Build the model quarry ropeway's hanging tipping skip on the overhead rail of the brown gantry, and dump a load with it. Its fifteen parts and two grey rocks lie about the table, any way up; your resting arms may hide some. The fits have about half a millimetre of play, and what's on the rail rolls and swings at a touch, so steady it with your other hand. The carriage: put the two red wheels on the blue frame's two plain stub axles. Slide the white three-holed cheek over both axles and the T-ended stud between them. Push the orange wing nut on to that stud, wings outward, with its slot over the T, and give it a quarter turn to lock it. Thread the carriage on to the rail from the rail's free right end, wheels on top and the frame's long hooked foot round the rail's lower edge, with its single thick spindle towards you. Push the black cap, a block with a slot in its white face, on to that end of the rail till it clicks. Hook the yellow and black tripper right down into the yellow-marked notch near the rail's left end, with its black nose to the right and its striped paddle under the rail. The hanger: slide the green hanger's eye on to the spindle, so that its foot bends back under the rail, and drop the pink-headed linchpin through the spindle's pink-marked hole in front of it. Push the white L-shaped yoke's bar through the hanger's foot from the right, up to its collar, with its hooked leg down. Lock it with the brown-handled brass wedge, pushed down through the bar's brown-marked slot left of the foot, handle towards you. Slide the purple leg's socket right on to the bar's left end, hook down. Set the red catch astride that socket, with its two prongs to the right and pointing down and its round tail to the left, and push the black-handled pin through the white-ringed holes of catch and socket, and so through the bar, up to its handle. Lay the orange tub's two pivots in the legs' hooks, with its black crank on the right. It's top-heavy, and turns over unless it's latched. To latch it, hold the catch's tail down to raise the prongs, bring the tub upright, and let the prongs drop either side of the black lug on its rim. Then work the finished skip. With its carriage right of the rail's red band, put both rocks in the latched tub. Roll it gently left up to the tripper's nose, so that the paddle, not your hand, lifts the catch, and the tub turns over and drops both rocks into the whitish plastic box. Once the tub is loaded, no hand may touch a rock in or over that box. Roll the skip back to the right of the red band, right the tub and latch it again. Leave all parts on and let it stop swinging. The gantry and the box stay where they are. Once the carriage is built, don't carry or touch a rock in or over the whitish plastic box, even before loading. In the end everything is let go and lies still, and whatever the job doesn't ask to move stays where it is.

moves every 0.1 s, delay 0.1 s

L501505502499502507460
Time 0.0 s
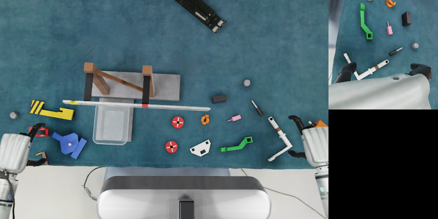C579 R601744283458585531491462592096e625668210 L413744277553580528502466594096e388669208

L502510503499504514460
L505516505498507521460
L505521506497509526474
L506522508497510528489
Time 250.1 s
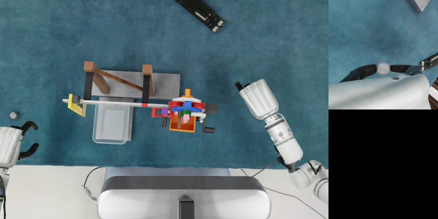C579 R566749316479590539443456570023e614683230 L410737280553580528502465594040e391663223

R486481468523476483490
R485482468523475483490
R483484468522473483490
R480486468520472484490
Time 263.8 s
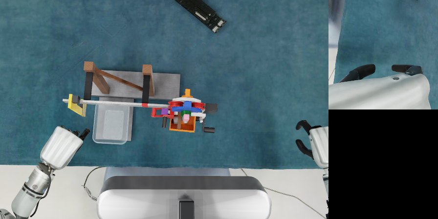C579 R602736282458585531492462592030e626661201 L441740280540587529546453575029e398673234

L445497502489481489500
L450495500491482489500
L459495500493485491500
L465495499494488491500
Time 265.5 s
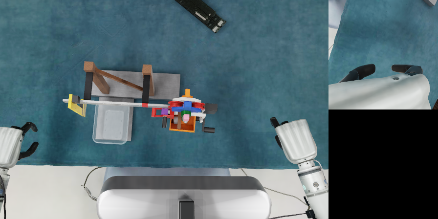C579 R582731285483594530462465586030e626658204 L410737280553580528502465594030e392663225

R444486502508482480500
R446487500511481480500
R446487499513480481500
R448488498517480480500
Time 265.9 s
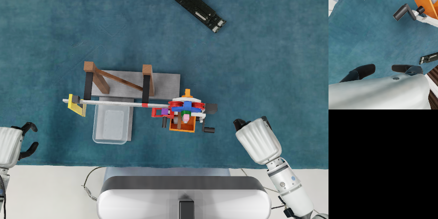C579 R561726286506590543431472567030e626661210 L410737280553580528502466594030e392663225

R448488498519480481500
R451489497522481482500
R452490496525482483500
R455492495527484483500
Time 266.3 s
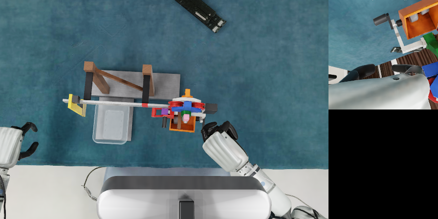C579 R541720285515568572409481536030e623670216 L410737280553580528502465594030e392663225

R456492495529486484500
R459492497529488486500
R462492497528489487500
R473495507522493490500
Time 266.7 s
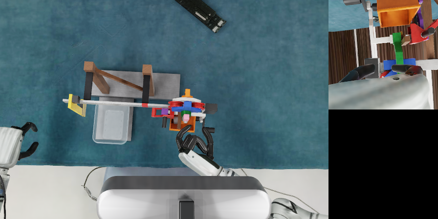C579 R524716284510528596401495512030e618683221 L410737280553580528502465594030e392663225

R482498518515496494500
R492500522508498497500
R498501521
R500499513501500500478
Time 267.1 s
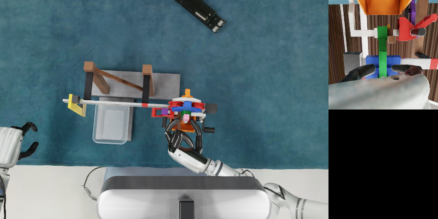C579 R518716290506510599400501506030e614687227 L410737280553580528502465594030e392663225

R500498504501500500478
R500500500500500500493
hold
hold
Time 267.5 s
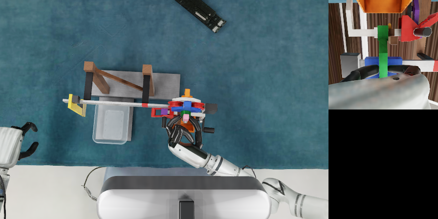C579 R518715292506509599400501506014e613687229 L410737280553580528502465594030e392663225

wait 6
R497500500
R495500500
R490500500
R487500501
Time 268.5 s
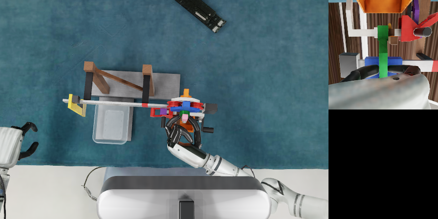C579 R517715292507509599400501507014e613688229 L410737280553580528502465594030e392663225

R483500501
R482500501
R479500501
R476500501
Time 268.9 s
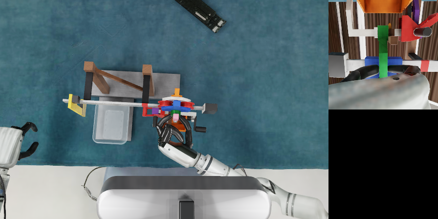C579 R511715293507508599400502507014e609693229 L410737280553580528502465594030e392663225

R474500501
R474500501
R474500502
R473500502
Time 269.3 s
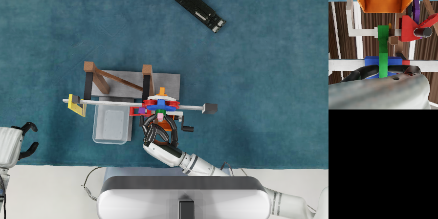C579 R501715293507508599400502506014e603700230 L410737280553580528502465594030e392663225

R474500502
R474500502
R474500502
R474500501
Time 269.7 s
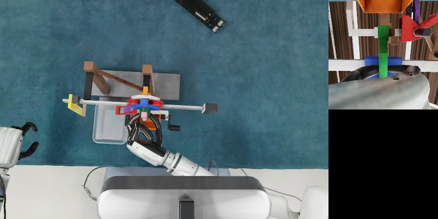C579 R490715294507508599400502506014e595707229 L410737280553580528502465594030e392663225

R475500502
R476500502
R478500502
R479500502e481499516
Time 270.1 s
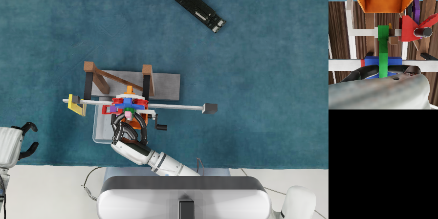C579 R480715295506508599400502506014e586712230 L410737280553580528502465594030e392663225

R481500502e483494520
R483500501
R486500501
R487500501
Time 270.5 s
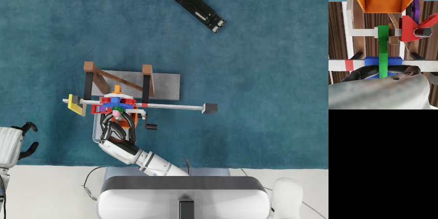C579 R473715295506509599400501506014e579712235 L410737280553580528502465594030e392663225

R489500501e489491517
R490500501e489488520
R493500501
R494500501
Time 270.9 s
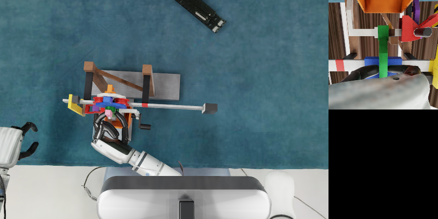C579 R469715295506509599400501506014e575710240 L410737280553580528502465594030e392663225

R494500501
R493500501e490490514
R493500501e490487517
R494500501
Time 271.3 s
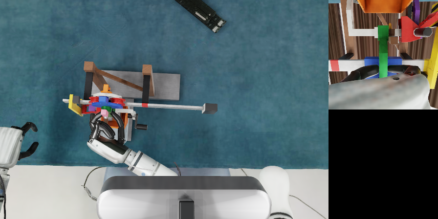C579 R466715295506509599400501506014e572708242 L410737280553580528502465594030e392663225

R494500501
R494500501
R494500501e490490511
R494500501e489487513
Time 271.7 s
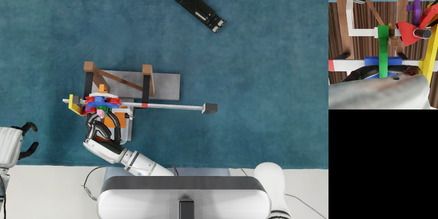C579 R463715295506509599400501506014e569706245 L410737280553580528502465594030e392663225

R494500501
R494500501
R494500501
R494500501e489491508
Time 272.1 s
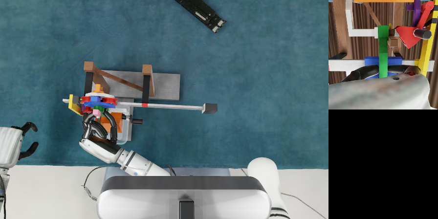C579 R461715296506509599400501506014e565703248 L410737280553580528502465594030e392663225

R496500501e491490508
hold
hold
hold
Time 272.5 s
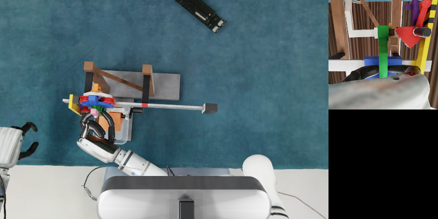C579 R460715296507509599400501506014e563701250 L410737280553580528502465594030e392663225

hold
hold
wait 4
R504501500
R507500500
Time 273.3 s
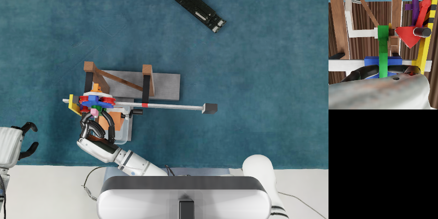C579 R460715296506509599400501506014e563701250 L410737280553580528502465594030e392663225

R510500500
R511500500e505492506
R511500500e505491507
R511500500
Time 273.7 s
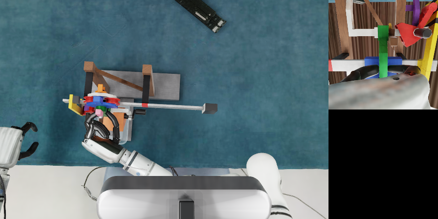C579 R463715296506509599400501506014e566700251 L410737280553580528502465594030e392663225

R511500500
R511500500
R513500500
R516500500e510493503
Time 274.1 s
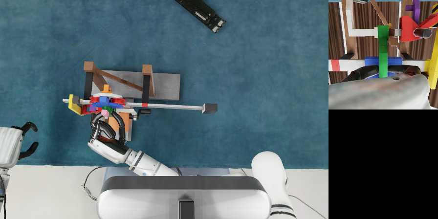C579 R467715295506509599400501506014e569698252 L410737280553580528502465594030e392663225

R519500500e513492503
R521500499
R525500499
R528500499
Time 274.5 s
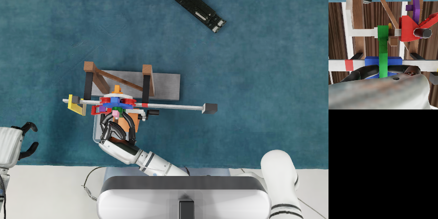C579 R475715295506509599400501506014e575695252 L410737280553580528502465594030e392663225

R530500499
R531500499
R531500499
R530500499e527495490
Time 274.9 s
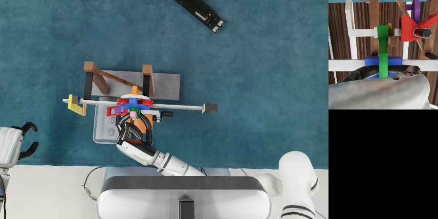C579 R486715294506509599400501506014e585693251 L410737280553580528502465594030e392663225

R527500499e525496489
R526500500
R524500500
R523500500
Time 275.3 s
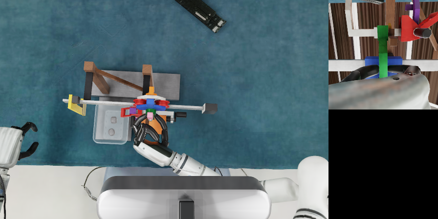C579 R497715293506509599400501506014e594690248 L410737280553580528502465594030e392663225

R520500500
R518500500
R511500500
R510500500
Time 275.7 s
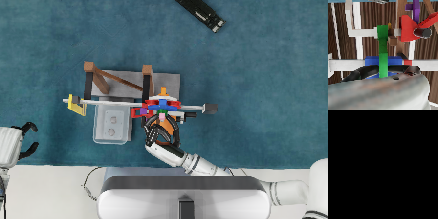C579 R503715293506509599400501506014e599687246 L410737280553580528502465594030e392663225

R510500500
R510500500
R509500500
R509500500
